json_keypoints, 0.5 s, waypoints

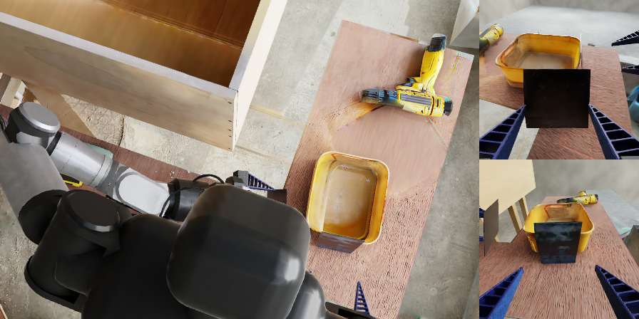R 120 -222 76, 95 13 -28, 13 -99 1, 103. L 218 -45 79, 27 -88 -38, -95 -30 2, 88. Camera 37 -37 1374, 20 7 -98, 34 -94 0
{"right": {"points": [5.8, -236.8, 109.5, 111.9, -160.7, 75.7, 128.4, -282.3, 76.9]}, "left": {"points": [184.9, 61.5, 124.6, 165.9, -61.0, 80.4, 269.2, -28.2, 78.0]}}

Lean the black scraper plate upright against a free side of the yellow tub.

{"right": {"points": [5.7, -236.6, 109.3, 111.7, -160.6, 75.5, 128.2, -282.4, 76.8]}, "left": {"points": [227.3, 27.6, 83.4, 204.9, -95.8, 57.3, 293.1, -78.9, 56.2]}}
